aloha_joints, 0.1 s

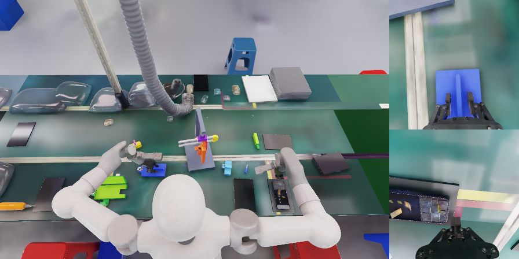R joints 51 88 -63 -90 -11 -2 80, 328 -549 62, -2 -18 -98, 99 11 -4, 0. L joints -80 56 99 -89 -33 14 -60, 410 184 38, -3 -50 -86, -100 7 0, 29. Camera -97 -16 1244, 55 -3 -84, -4 -100 2
[-1.397, 0.983, 1.720, -1.547, -0.576, 0.237, -1.055, 0.41, 0.884, 1.533, -1.103, -1.576, -0.188, -0.035, 1.389, 0.00]

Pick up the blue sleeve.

[-1.382, 0.966, 1.723, -1.541, -0.572, 0.233, -1.036, 0.36, 0.903, 1.533, -1.122, -1.576, -0.187, -0.035, 1.389, 0.00]
